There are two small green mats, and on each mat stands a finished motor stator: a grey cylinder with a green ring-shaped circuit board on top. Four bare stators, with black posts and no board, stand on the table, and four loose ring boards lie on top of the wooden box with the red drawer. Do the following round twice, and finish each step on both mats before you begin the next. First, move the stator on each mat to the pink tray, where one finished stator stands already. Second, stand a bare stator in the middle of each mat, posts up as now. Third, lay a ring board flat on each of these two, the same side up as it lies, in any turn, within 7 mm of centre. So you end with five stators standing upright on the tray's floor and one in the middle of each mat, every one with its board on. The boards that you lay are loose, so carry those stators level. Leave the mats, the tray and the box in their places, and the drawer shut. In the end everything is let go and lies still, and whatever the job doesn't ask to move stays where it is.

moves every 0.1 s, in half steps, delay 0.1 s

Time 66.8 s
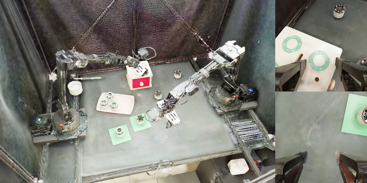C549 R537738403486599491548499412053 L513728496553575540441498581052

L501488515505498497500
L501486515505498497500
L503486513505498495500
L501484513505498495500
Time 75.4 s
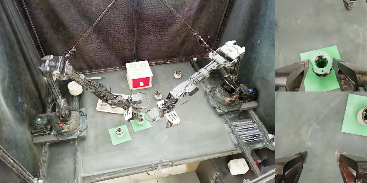C549 R537738403486599491548499412053 L506743422567574506493497600041

L497506497
hold
hold
hold
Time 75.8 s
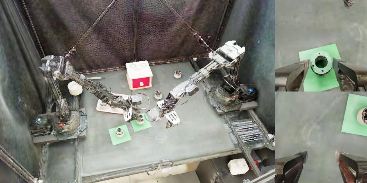C549 R537738403486599491548499412053 L506744421567574506494497600041

hold
L500500500500500500514
L500500500500500500513
L502500500500500500509
hold
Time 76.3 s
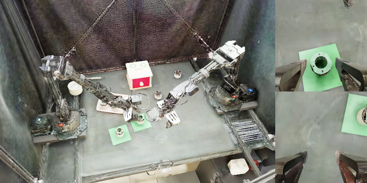C549 R537738403486599491548499412053 L506744421566574506494497600052

hold
hold
L498482500
L498464500
L481444492498504498500
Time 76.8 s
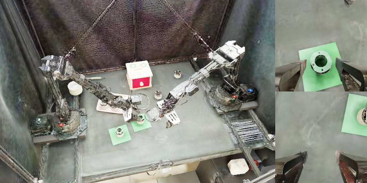C549 R537738403486599491548499412053 L505744421565576506494498600052

L467434482497506495500
R483502513497504503500 L448440474494508499500
R465506527496508507500 L435454469493510505500
R447512543493514513500 L432462466490510508500
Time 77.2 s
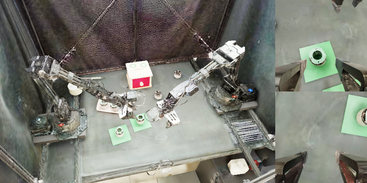C549 R536738403485598491548499412053 L498734418566575502497499600052

R436516555492518517500 L427468467492510510500
R438522558492518517500 L428472465495512513500
R438526556492516517500 L427472467496514516500
R448524550495514513500 L425472467500514518500
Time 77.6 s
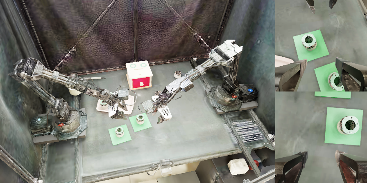C549 R525738411473595487539499408053 L486728412560580494504504600052

R455524543495512511500 L425474469502514519500
R465524535498508508500 L427474467504516517500
R473524531499508506500 L429472468504518517500
R480524526500506502500 L429470470507520516500
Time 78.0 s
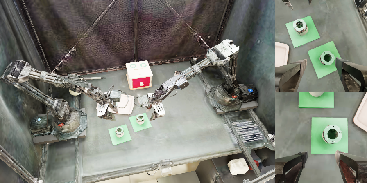C549 R517740418464592486533499406053 L473724406550586490512505599052

R483522521500504500500 L431468468507520516500
R486520517 L433468469508522512500
R485516513500504500500 L437470469510522510500
R488512509 L461478481507516506500
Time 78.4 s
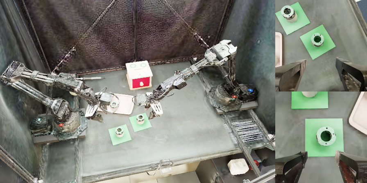C549 R515742420463592487532499405053 L459720401541590488524502597052

R488510509 L469482485505516503500
R488512509 L470482487505514503500
R490512510 L478486487503512503500
R492514508 L483488486504512501500
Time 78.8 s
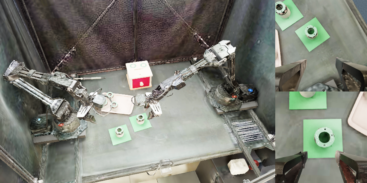C549 R514743421463592487531499405053 L452717398537592487533500594052

R492514506 L482490490502510500500
R494514507 L488490489502508500500
R495512505 L490496492502508502500
R495510505 L489500493503508503500
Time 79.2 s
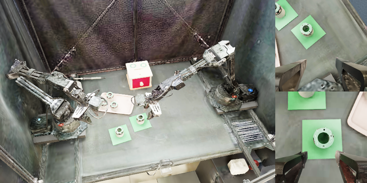C549 R514744421463592487531499405053 L449716396536592486538499592052

R497508505 L493498494503506503500
R496508507 L493502494502506502500
R494506507 L495504497
R495506503 L494508499
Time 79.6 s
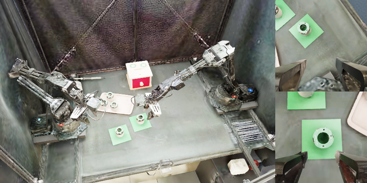C549 R514745422463592487530499405053 L447716395535593486542498591052

R497502503 L497512497502504502500
R500500500 L498514498
L500514498
L500510500
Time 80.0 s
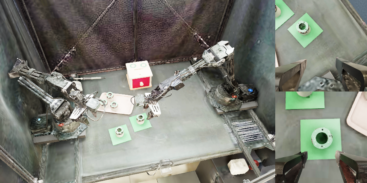C549 R513745422463592487530499405053 L447718395535593485542498591052

L502506500
hold
hold
hold
hold
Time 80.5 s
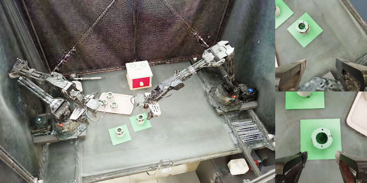C549 R513745422463592487530499405053 L447718395535593485542499591052

hold
hold
hold
hold
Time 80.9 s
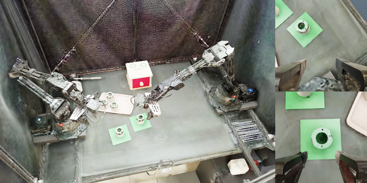C549 R513745422463592487530499405053 L447719395534593486543498590052

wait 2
R486510497
R473524492
R465534492
R465540492
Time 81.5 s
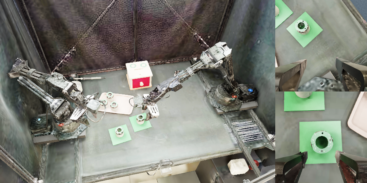C549 R510748421463592488530499405053 L447719395534593486543498590052

R471534493
R475524494
R484514496
R490508498
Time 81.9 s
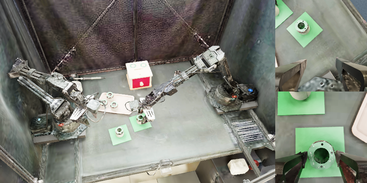C549 R506754420463592488530499405053 L447719395534593486543498590052

R496504499
hold
hold
R498496498
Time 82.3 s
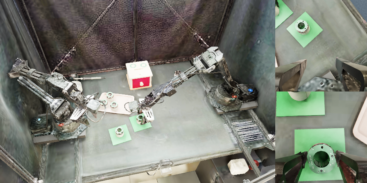C549 R505755420463592488530499405053 L447719395534593486543498590052

R498496500
hold
R500498500500502502479
R500500500500502500479
R500498500500502500487
R502500500500500500487
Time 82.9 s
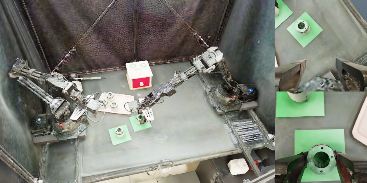C549 R504755420463592488530499405045 L447719395534593486543498590052

R500500498500500500487
R500494498
R502492498
R497468505
R489444512
R470438534
R452436551499502506490
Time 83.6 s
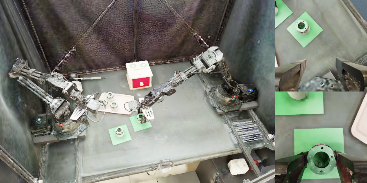C549 R505753421466593489530499405045 L447719395534593486543498590052

R442446565496504507490
R439464568497502505490
R441482569
R444494565500498502490
